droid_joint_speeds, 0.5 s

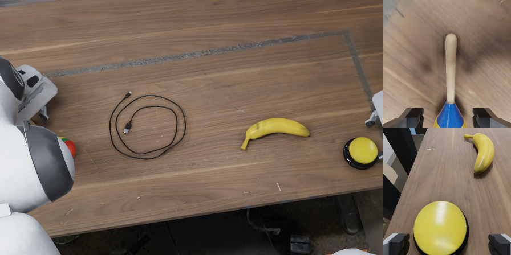R joints -58 28 21 -129 21 132 -101, 404 -475 68, -1 54 -84, 100 2 0, 77. L joints 10 40 6 -99 -15 121 27, 586 378 72, -26 -22 -94, 66 -75 -1, 47. Camera 27 65 1136, 41 -7 -91, -17 -99 0

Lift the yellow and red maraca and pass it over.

[0.09, -0.26, 0.12, -0.12, 0.11, -0.01, 0.17, 0.00, 0.01, 0.16, 0.00, 0.10, -0.01, 0.06, 0.02, 0.44]
